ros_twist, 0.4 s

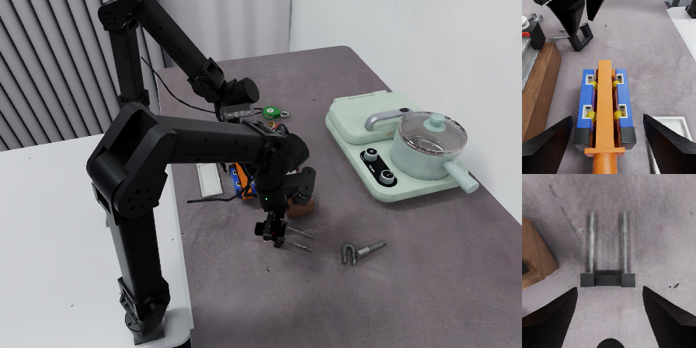R 295 -178 47, 15 -8 -99, -45 -89 0, 62. L 253 20 61, -2 -82 -57, -100 2 0, 69. Camera 136 -619 687, 19 68 -71, 96 -27 -1

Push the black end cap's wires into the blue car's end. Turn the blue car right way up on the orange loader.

right_twist: {linear: {x: 0.010, y: -0.005, z: -0.049}, angular: {x: 0.00, y: 0.01, z: -0.01}}
right_gripper: {position: 0.061}
left_twist: {linear: {x: 0.004, y: -0.047, z: -0.027}, angular: {x: 0.00, y: 0.00, z: 0.00}}
left_gripper: {position: 0.070}
